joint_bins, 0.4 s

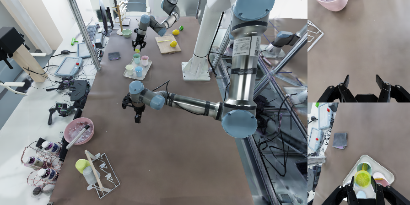R joints 40 -50 90 -79 103 134, 588 -126 158, 30 10 -95, -89 -32 -32, 57. L joints -69 -91 -99 -103 -132 -19, 498 635 161, 0 0 -100, -18 -98 0, 87. Camera 400 1125 1028, 1 -58 -82, -100 -2 0

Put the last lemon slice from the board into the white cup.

122 163 77 152 116 134 48 128 128 128 128 128 128 255
